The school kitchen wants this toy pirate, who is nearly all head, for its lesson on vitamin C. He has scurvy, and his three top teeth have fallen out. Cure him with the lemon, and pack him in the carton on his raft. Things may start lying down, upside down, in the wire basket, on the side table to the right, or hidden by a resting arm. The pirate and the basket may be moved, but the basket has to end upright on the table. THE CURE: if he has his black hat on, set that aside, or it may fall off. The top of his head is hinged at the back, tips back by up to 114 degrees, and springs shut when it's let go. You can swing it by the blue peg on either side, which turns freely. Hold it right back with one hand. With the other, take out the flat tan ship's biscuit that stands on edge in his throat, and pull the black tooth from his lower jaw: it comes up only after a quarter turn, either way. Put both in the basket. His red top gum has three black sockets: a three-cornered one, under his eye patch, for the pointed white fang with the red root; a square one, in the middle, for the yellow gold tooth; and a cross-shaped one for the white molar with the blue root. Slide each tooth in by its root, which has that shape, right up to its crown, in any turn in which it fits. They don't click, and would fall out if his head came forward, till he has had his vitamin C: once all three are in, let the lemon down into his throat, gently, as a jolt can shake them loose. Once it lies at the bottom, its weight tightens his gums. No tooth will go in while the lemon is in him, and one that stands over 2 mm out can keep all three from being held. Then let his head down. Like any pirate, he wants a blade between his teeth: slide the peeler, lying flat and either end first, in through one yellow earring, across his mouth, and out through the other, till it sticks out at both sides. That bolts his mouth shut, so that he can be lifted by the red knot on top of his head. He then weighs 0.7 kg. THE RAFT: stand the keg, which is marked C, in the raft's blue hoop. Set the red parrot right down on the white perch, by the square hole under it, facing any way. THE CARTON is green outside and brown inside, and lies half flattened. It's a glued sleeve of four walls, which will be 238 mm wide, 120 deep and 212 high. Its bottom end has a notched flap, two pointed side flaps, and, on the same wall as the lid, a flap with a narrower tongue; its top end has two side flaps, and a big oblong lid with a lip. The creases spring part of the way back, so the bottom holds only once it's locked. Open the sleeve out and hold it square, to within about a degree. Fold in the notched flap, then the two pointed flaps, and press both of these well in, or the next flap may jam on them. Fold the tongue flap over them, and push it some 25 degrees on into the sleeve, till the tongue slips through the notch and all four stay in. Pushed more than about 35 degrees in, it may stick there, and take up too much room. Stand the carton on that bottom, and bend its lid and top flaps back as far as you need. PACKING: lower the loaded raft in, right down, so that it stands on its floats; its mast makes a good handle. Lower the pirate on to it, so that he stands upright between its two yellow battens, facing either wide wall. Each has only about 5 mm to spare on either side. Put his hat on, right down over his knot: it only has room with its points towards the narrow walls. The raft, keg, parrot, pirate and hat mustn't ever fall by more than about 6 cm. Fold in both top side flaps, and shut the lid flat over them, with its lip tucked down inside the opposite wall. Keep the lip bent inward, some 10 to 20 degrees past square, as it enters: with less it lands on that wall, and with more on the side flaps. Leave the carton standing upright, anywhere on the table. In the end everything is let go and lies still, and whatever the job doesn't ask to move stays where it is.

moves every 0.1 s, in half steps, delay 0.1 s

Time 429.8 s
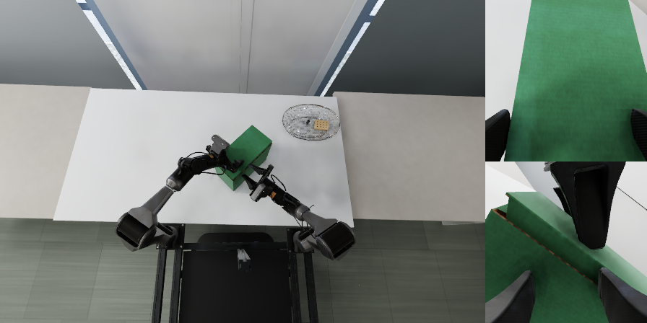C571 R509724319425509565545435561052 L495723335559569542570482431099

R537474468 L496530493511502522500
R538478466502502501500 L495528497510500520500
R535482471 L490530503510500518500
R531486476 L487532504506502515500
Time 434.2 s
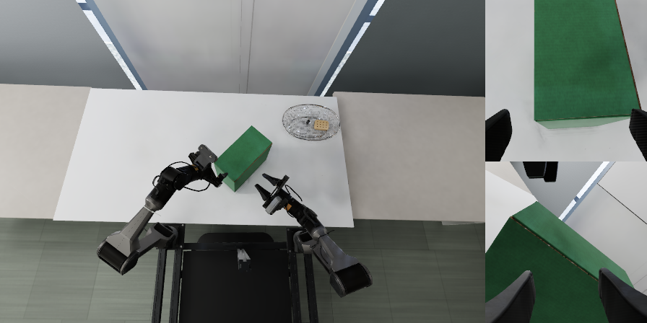C571 R521719308425508565545434560052 L479711319549577541568495427099

R498496501 L491470519510492493500
R499496502 L492470521510492491500
R499496502 L492470523510494493500
R501496502 L492470523510494493500
R498496501 L492470523510492493500
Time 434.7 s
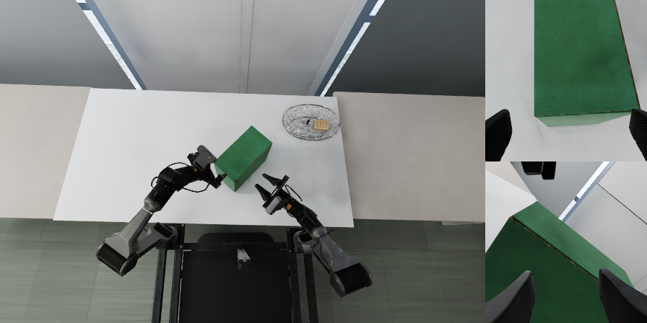C571 R521719308425508565545434560052 L478711319549577541568495427099

R499496502 L492470523512492490500
R499496502 L495470525512492490500
R501496502 L495468525512492492500
R498496501 L493466527512492492500
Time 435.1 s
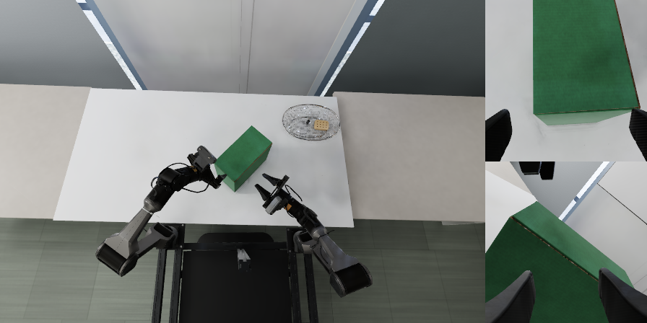C571 R521719308425508565545434560052 L478711318549577540568495427099

R499496502 L493466527512492490500
R499496502 L493466527512492492500
R501496502 L495466526512492492500
R498496501 L500500500500500500500
R499496502
R499496502 L497496505
R501496502 L497484518507496496500
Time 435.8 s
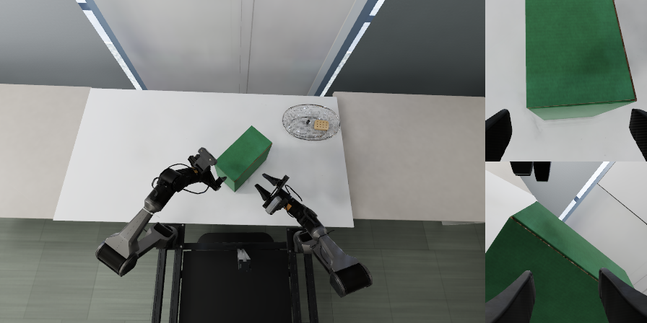C571 R521719308425508565545434560052 L478714316548580537567494426099

R498496501 L498480521509494495500
R499496502 L499478523509494495500
R499496502 L499478523508494493500
R501496502 L497478524508494493500
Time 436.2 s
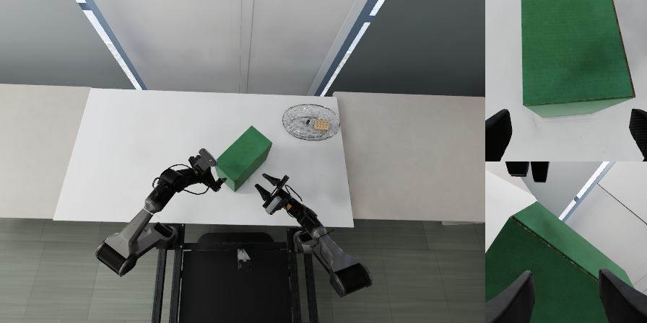C571 R521719308425508565545434560052 L478714316548580536566494425099

R498496501 L497478524508492493500
R499496502 L497478524508492493500
R499496502 L497478524508492493500
R501496502 L497476524508492493500
R498496501 L497476526508492493500
R499496502 L497478526508492493500
R499496502 L497476526508494493500
R501496502 L497476526508494493500
R498496501 L497476526508492493500
R498496501 L499476525510492493500
R499496502 L499476525510492493500
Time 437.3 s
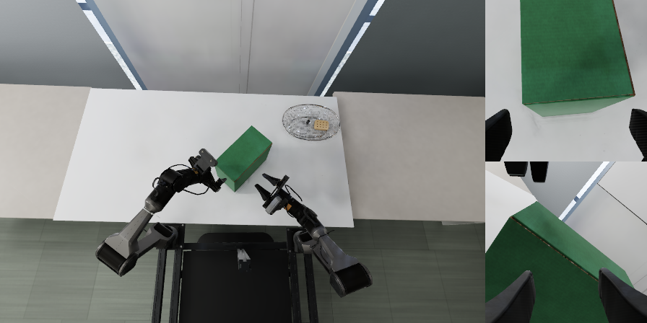C571 R521719308425508565545434560052 L478714315548580536566494425099

done
